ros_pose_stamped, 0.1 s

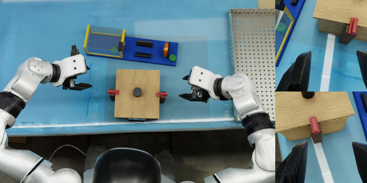R 303 -129 146, 10 71 -69, 99 -15 -2, 48. L 304 150 151, 19 -64 -75, -96 -28 0, 49. Camera 81 -17 955, 24 2 -97, 10 -99 0
right_pose: {position: {x: 0.3025, y: -0.1288, z: 0.1460}, orientation: {x: -0.701, y: -0.595, z: -0.292, w: 0.262}}
right_gripper: {position: 0.0482}
left_pose: {position: {x: 0.3040, y: 0.1500, z: 0.1507}, orientation: {x: 0.748, y: -0.561, z: 0.285, w: 0.211}}
left_gripper: {position: 0.0491}

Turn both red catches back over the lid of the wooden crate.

right_pose: {position: {x: 0.3079, y: -0.1427, z: 0.1503}, orientation: {x: -0.729, y: -0.566, z: -0.295, w: 0.245}}
right_gripper: {position: 0.0489}
left_pose: {position: {x: 0.3133, y: 0.1712, z: 0.1581}, orientation: {x: 0.765, y: -0.521, z: 0.312, w: 0.215}}
left_gripper: {position: 0.0498}
